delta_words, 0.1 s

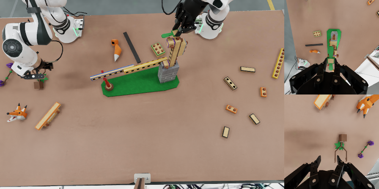R -603 887 491, -23 95 24, -97 -19 -17, 62. L 139 589 506, -32 95 -7, 28 3 -96, 30. Camera 1046, -2 94 34, 100 2 0

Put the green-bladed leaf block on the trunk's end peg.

R left 34 down 18 near 14 cw 3 tipright 5 L away 1 tipaway 0 close 30
